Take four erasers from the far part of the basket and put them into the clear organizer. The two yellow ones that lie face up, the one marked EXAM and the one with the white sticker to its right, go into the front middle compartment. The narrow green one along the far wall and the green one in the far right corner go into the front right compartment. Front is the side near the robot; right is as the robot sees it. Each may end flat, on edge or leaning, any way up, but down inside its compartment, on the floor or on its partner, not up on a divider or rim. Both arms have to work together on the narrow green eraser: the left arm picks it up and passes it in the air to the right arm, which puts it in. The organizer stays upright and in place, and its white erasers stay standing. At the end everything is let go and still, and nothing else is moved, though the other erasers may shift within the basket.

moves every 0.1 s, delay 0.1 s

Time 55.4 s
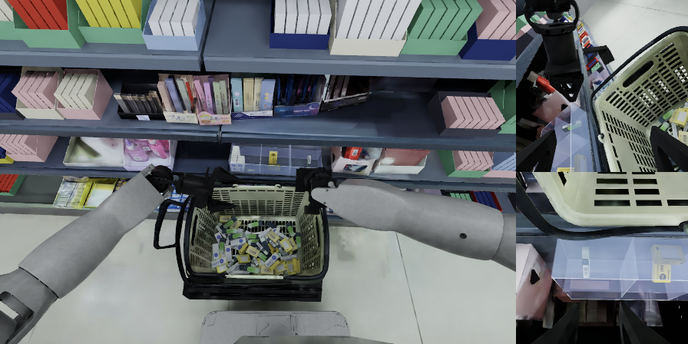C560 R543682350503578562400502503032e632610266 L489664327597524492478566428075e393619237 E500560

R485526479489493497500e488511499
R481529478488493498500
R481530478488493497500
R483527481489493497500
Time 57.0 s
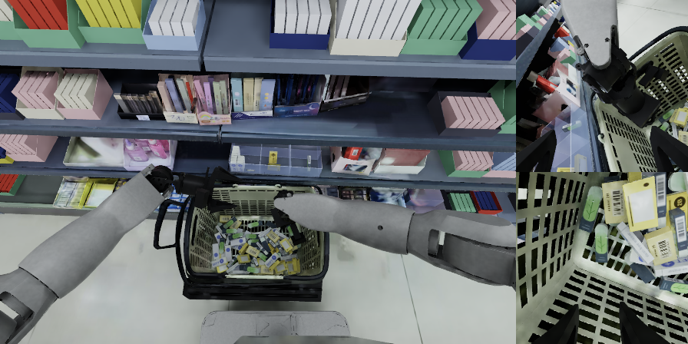C560 R531727329515598512407518469032e605622273 L489664327597524492478566428075e393619237 E500560

R502523498
R500521498
R502520500
R502517499
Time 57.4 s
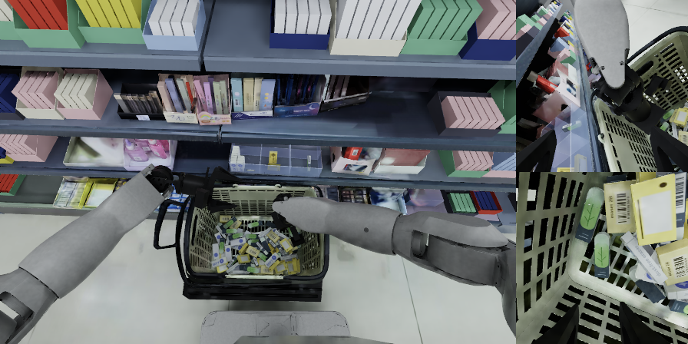C560 R532736330517598510407519468032e599624273 L489664327597524492478566428075e393619237 E500560

R501513499e492507493
R500510499e493507493
R500510496
R500510496
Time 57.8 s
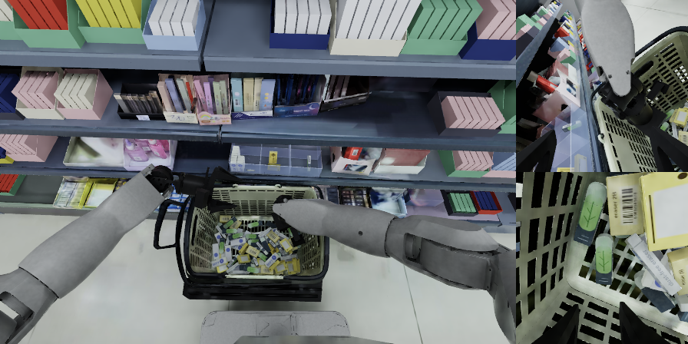C560 R533741331517598511407520469032e596626272 L489664327597524492478566428075e393619237 E500560

R500509497
R500508498
R499506498
R499504498
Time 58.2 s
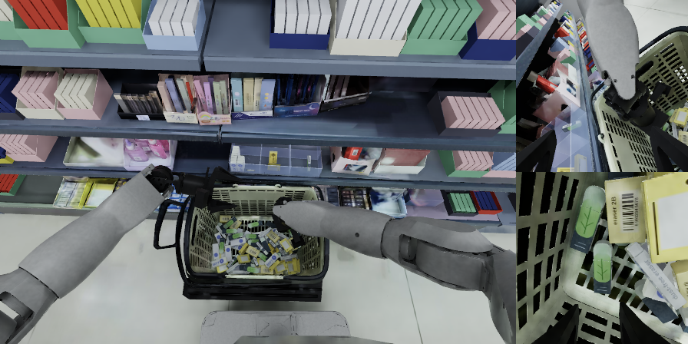C560 R534744330517598510407520468032e595627271 L489664327597524492478566428075e393619237 E500560

R499502498
R499501498
R499501498
R499501498
R499501498
hold
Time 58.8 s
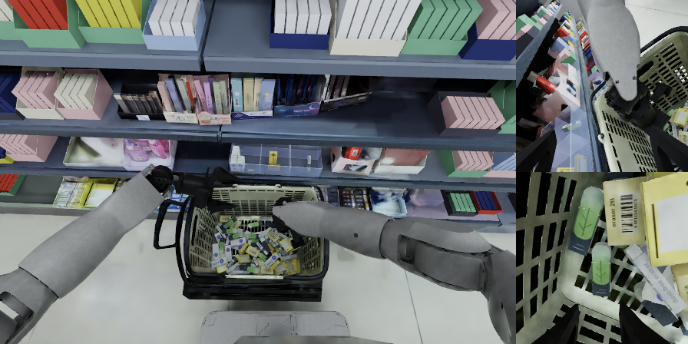C560 R533744330517598510407519468032e594627271 L489664327597524492478566428075e393619237 E500560

hold
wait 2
R501507500
R503513501
R503516500
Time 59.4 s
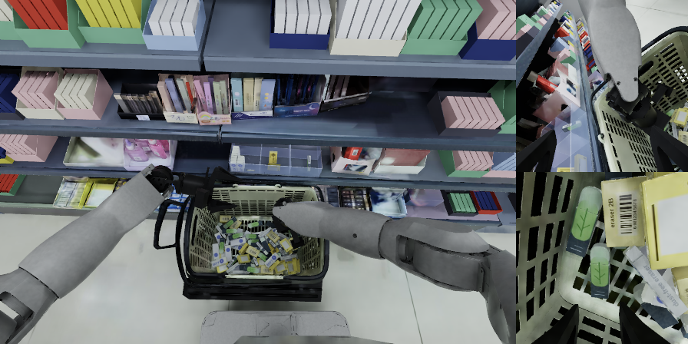C560 R534746330517598510407519468032e593628271 L489664327597524492478566428075e393619237 E500560

R502514500
R501511500499501500500
R500508501e492506494
R501507501e493506493
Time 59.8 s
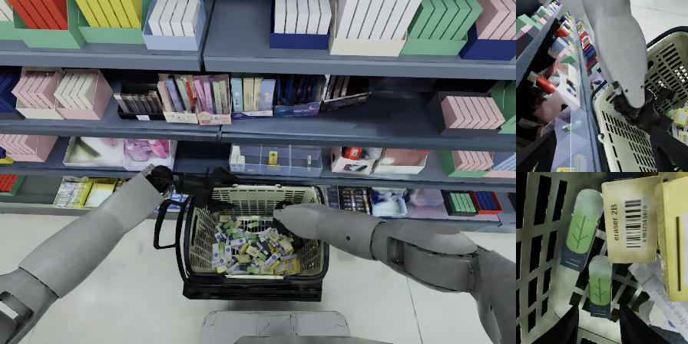C560 R535751331517598509407519469032e589629270 L489664327597524492478566428075e393619237 E500560

R501508498
R501509496
R501508499
R500504501
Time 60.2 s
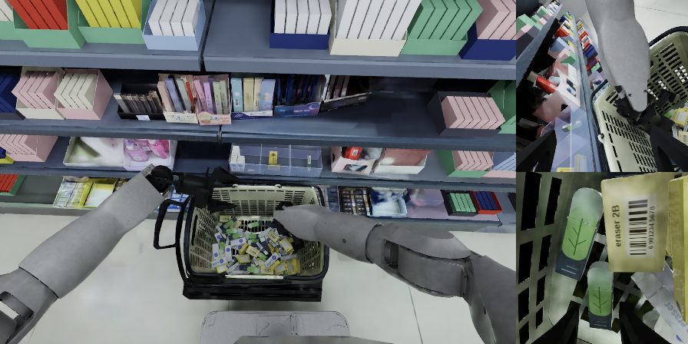C560 R535754331517598509407519469032e587631269 L489664327597524492478566428075e393619237 E500560

R500501501500500500477
R499499500500500500477
R500499500500500500487
R500499500500500500491
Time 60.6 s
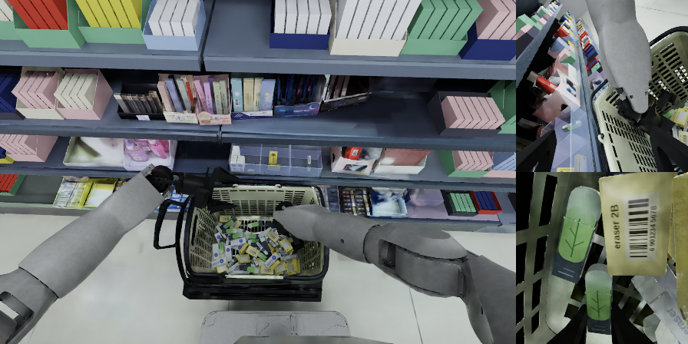C560 R535755331517598509407519469018e586631269 L489664327597524492478566428075e393619237 E500560

R500499500500500500491
R500499500500500500491
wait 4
R500492500
R500484500
R497472499
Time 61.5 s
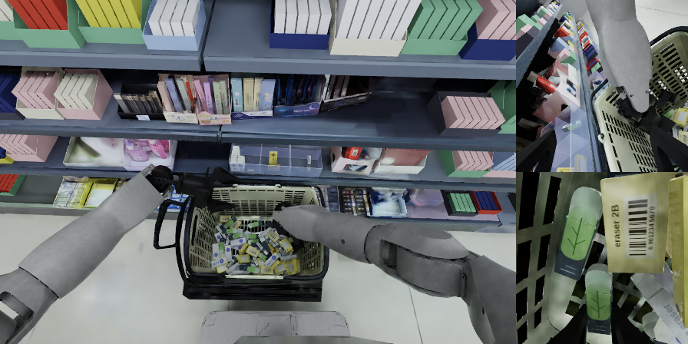C560 R535753330518598510407520468019e587630269 L489664327597524492478566428075e393619237 E500560

R496464497
R493452499502500502490
R493445499503501502490
R498442504509503505490
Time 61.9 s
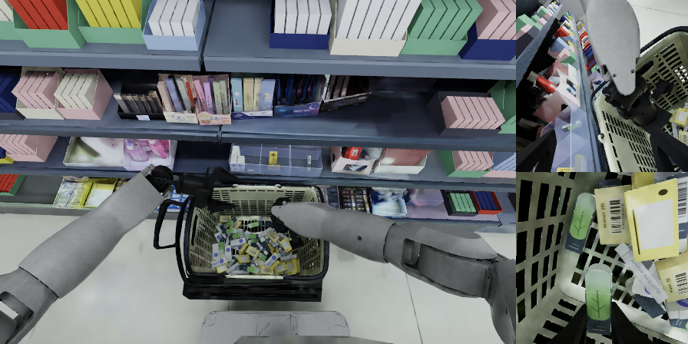C560 R531738328516598510407518469018e598628268 L489664327597524492478566428075e393619237 E500560

R502442508513504508490e547481497
R508443511516505510490e549480495
R512443514516506509490
R512444518517507508490
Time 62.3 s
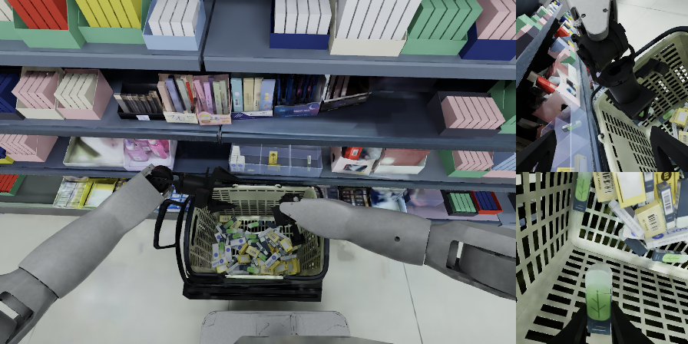C560 R530715331505596527403512477018e614622267 L489664327597524492478566428075e393619237 E500560

R509447518517507508490
R509452521518508507490
R510456523517509505490
R511460526517510504490
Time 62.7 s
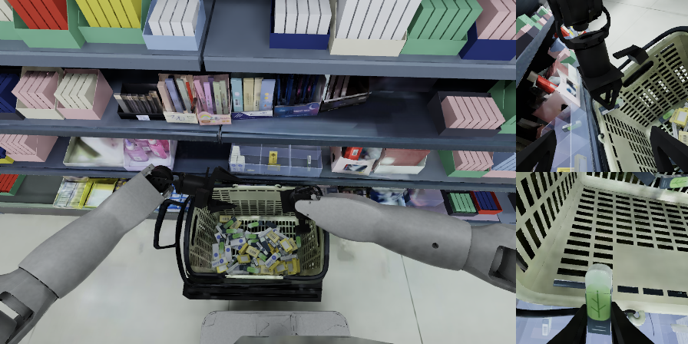C560 R532694340499587550401505490018e625618264 L489664327597524492478566428075e393619237 E500560

R510462527517510503490
R510468528515509503490
R509473530513508503490e499501499
R510485528509505501490e497502500
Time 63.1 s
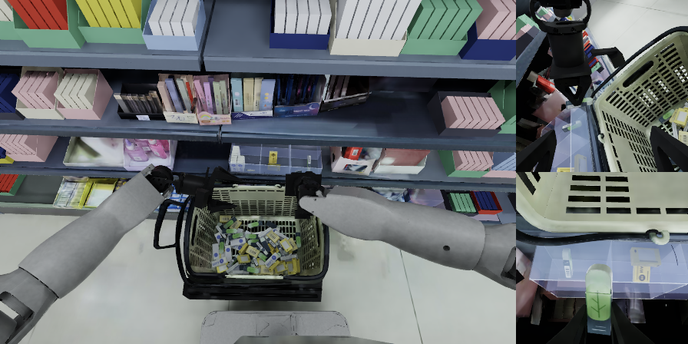C560 R536680351503574568400501504018e627616263 L489664327597524492478566428075e393619237 E500560

R508497523504503500490
R506506515
R503503514501500500490
R502501511
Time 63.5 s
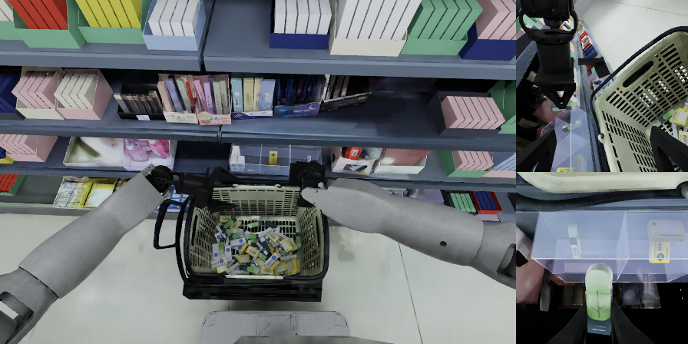C560 R539678358506570572400500508018e626617264 L489664327597524492478566428075e393619237 E500560

R503500511
R502501509
R502501509
R502501509
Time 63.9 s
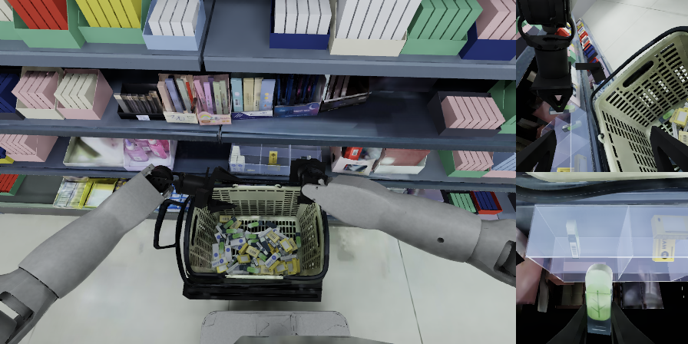C560 R540679361505569572400500507018e626616265 L489664327597524492478566428075e393619237 E500560

R503500510501501500490
R502500508
R500500505
R500499503
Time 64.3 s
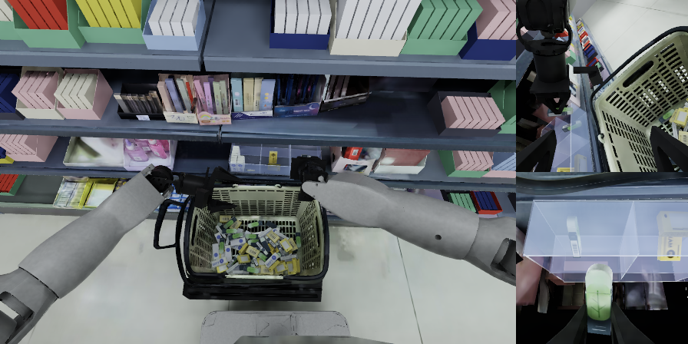C560 R541680364506569572400500508018e625616265 L489664327597524492478566428075e393619237 E500560

R500498503
R500499502
R500499502
R501499502
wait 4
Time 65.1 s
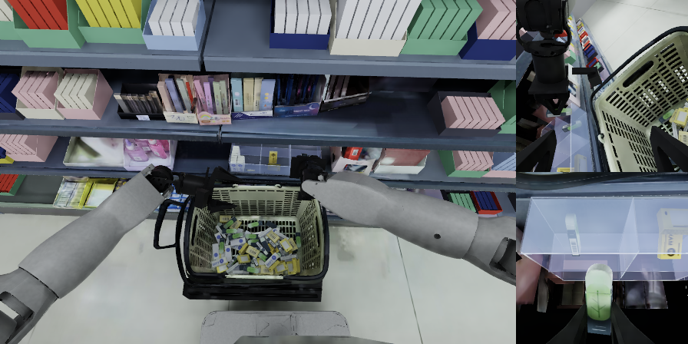C560 R541679364506569573400500508018e625616266 L489664327597524492478566428075e393619237 E500560

hold
R500501505
R500503511
R501504519499500500490
R501503524
R500506523498500500490
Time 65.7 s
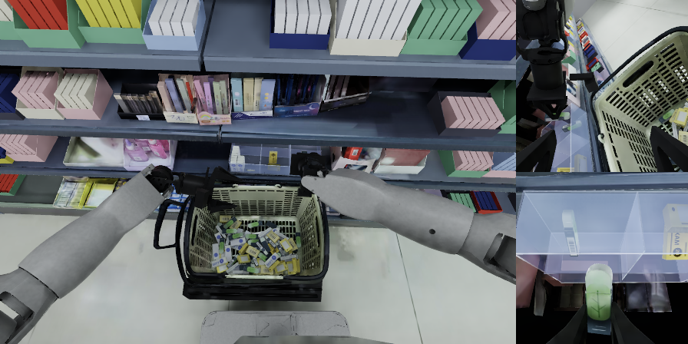C560 R541681369506569572400500508018e623616267 L489664327597524492478566428075e393619237 E500560

R500510519497500500490
R498515511495500501490
R499517506495500501490
R499512502496500500490
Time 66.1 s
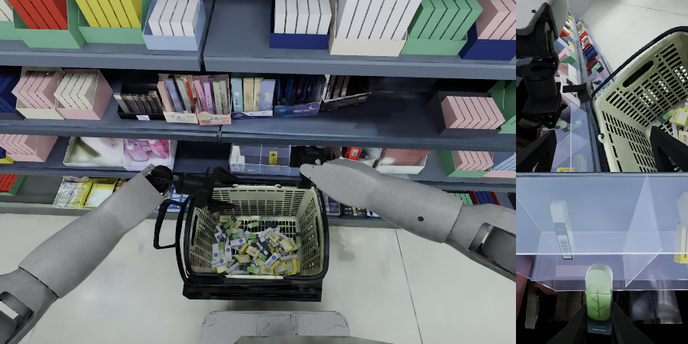C560 R542685376505572569400500508018e619616271 L489664327597524492478566428075e393619237 E500560

R499510501497500500490
R499510501497500500490
R499511501497499500490
R499509500
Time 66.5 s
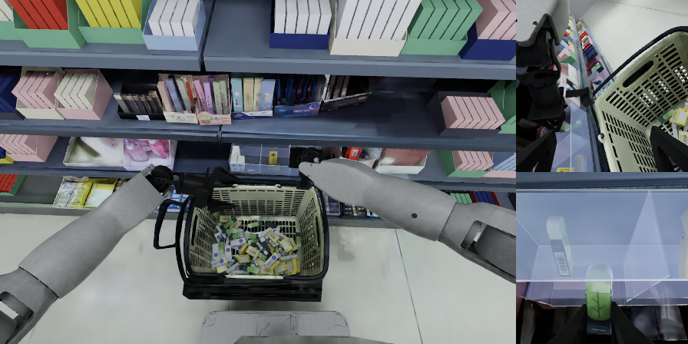C560 R542689377505575566400500508018e616617272 L489664327597524492478566428075e393619237 E500560

R499507500498500500490
R499508500497500500490
R498508500497500500490
R499507500497500500490
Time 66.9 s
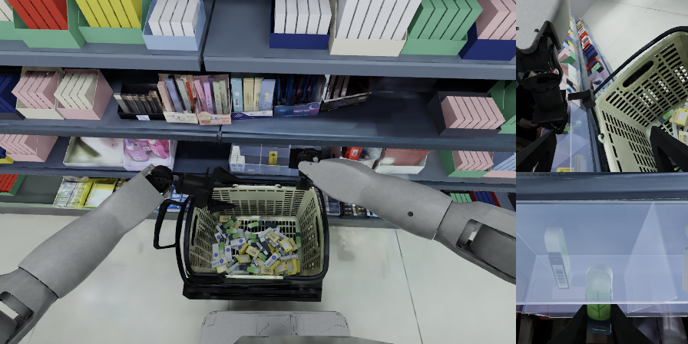C560 R542692378505577564400500508018e615618272 L489664327597524492478566428075e393619237 E500560

R499504500498500500514
R499502499499500500511
R499501499500500500509
hold
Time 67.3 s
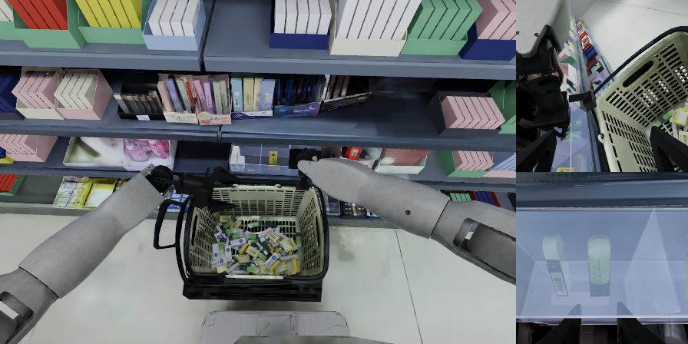C560 R542694378505578563400500508028e614618272 L489664327597524492478566428075e393619237 E500560

hold
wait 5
R500493496502500500500
R499486493504500500500
R498475484506499500500
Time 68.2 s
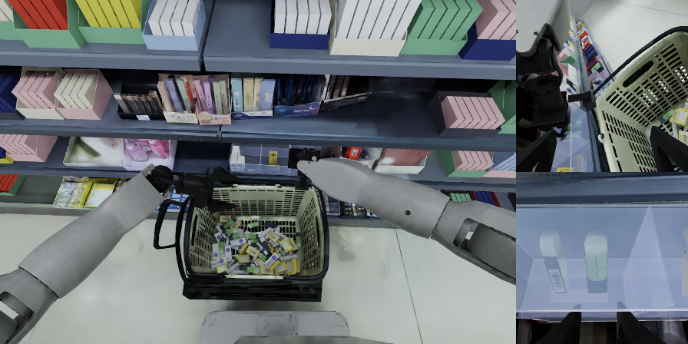C560 R540692377505577564400499508028e615618272 L489664327597524492478566428075e393619237 E500560

R502472477507500499500
R503475470504500499500
R502481467
R501482465501499500500
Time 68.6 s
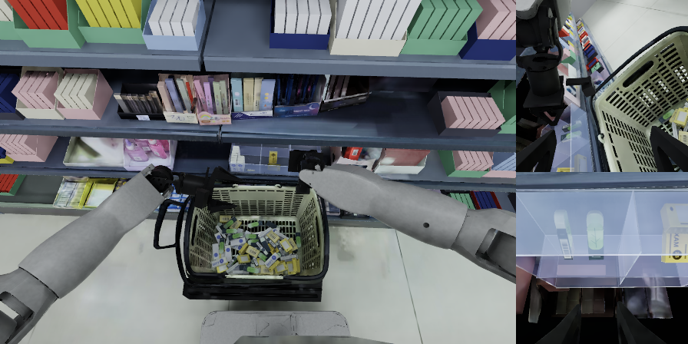C560 R540681369505571570400500508028e622616268 L489664327597524492478566428075e393619237 E500560

R502489477
R508491477500500500517
R515489474500501500517
R515485467500500500511
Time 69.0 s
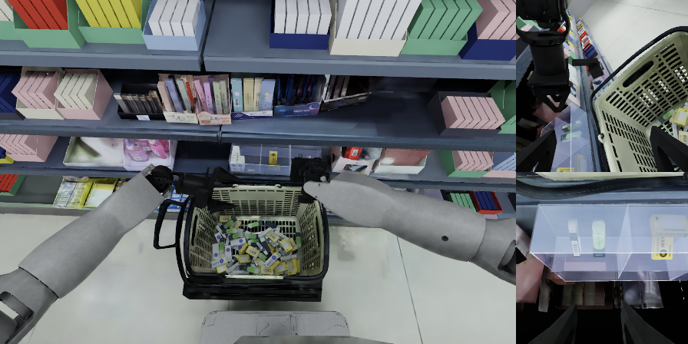C560 R540676359505571570400500507039e628615264 L489664327597524492478566428075e393619237 E500560

R513491477
R514493481500500500519
R514493483500500500519
R513493481500500500511
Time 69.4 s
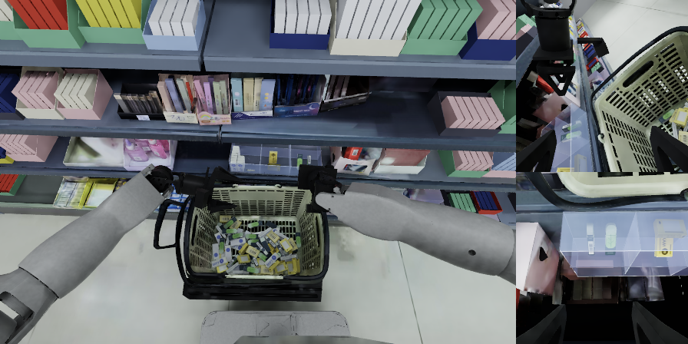C560 R545672350504571570400499507057e635613259 L489664327597524492478566428075e393619237 E500560

R515495485e513497486
R511496488
R507498490
R506499491500499499509
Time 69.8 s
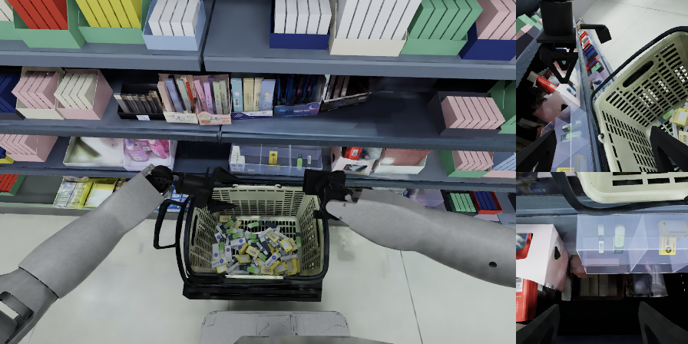C560 R549670345505571571400499508062e639612254 L489664327597524492478566428075e393619237 E500560

R506498493500500499509
R506497493500500500506
R506497493
R506497492
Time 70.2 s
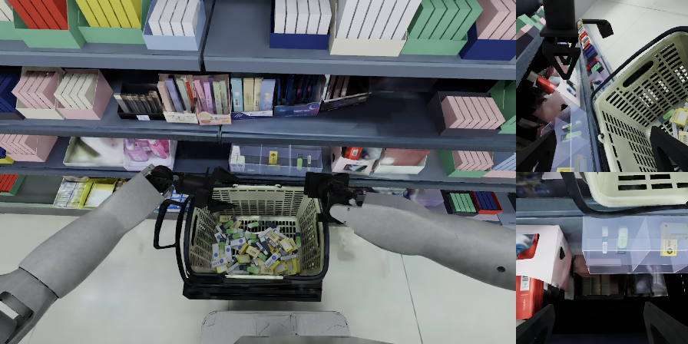C560 R551669343505570571400500508071e641611253 L489664327597524492478566428075e393619237 E500560

R505499494
R503499496
R501500498
hold
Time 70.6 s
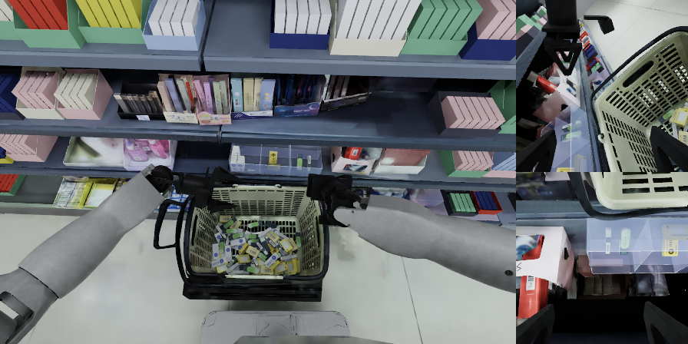C560 R552669341505571571400500508071e643610252 L489664327597524492478566428075e393619237 E500560

hold
hold
hold
hold
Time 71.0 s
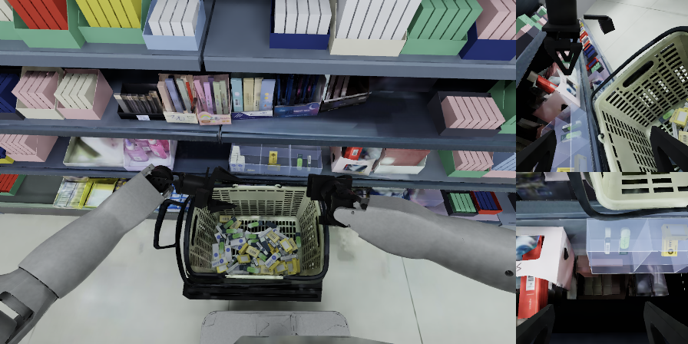C560 R552669341505571571400499508071e643610252 L489664327597524492478566428075e393619237 E500560

hold
hold
hold
hold
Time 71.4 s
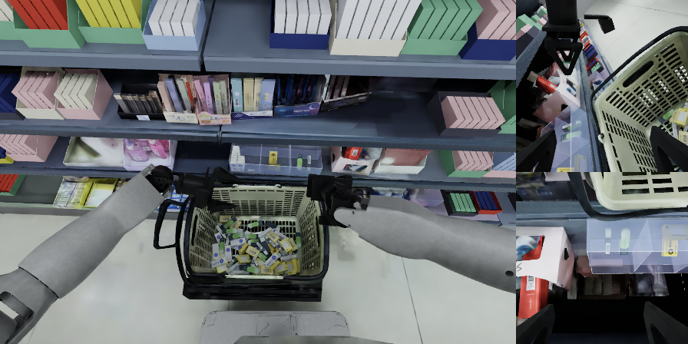C560 R552669341505571571400499508071e643610251 L489664327597524492478566428075e393619237 E500560

hold
hold
hold
hold
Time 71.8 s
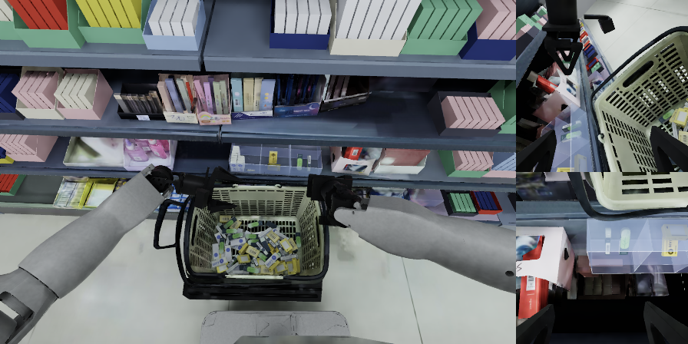C560 R552669341505571571400499508071e643610251 L489664327597524492478566428075e393619237 E500560

done
